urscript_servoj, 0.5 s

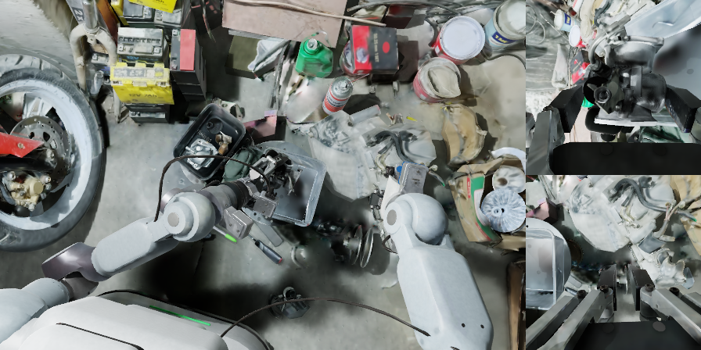R joints 88 31 -141 109 136 -41 21, 445 -373 420, 24 3 -97, 8 -100 -1, 15. L joints 49 -85 13 -116 74 31 72, 437 -140 377, 55 -48 -68, -74 9 -66, 76. Camera 256 -147 1624, 13 3 -99, 29 -96 0
servoj([1.5300, 0.5468, -2.4690, 1.8996, 2.3672, -0.7122, 0.3650]) # right
rq_move(218) # right
servoj([0.8631, -1.4907, 0.2346, -2.0164, 1.2908, 0.5419, 1.2647]) # left
rq_move(63) # left

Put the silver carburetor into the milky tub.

rq_move(220) # right
servoj([0.7730, -1.5404, 0.2096, -1.7755, 1.0878, 0.5983, 1.2900]) # left
rq_move(167) # left
